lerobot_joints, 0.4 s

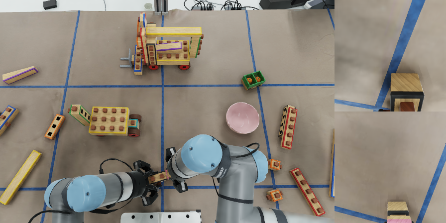R joints 15 -60 104 -79 104 156, 245 -37 54, -6 20 -98, -96 -27 0, 31. L joints -8 -114 -97 -135 -88 -191, 226 14 23, 14 -49 -86, 96 27 0, 43. Camera 186 -21 805, 35 -1 -94, -2 -100 0
{"right_j1.pos": 14.6, "right_j2.pos": -59.9, "right_j3.pos": 103.8, "right_j4.pos": -79.5, "right_j5.pos": 104.0, "right_j6.pos": 156.3, "right_grip.pos": 35, "left_j1.pos": -7.7, "left_j2.pos": -114.3, "left_j3.pos": -96.9, "left_j4.pos": -134.9, "left_j5.pos": -88.1, "left_j6.pos": -191.4, "left_grip.pos": 49}

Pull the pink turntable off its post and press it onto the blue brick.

{"right_j1.pos": 14.9, "right_j2.pos": -60.0, "right_j3.pos": 105.6, "right_j4.pos": -81.1, "right_j5.pos": 104.3, "right_j6.pos": 156.1, "right_grip.pos": 1, "left_j1.pos": -7.6, "left_j2.pos": -113.9, "left_j3.pos": -96.8, "left_j4.pos": -134.4, "left_j5.pos": -88.0, "left_j6.pos": -191.5, "left_grip.pos": 4}
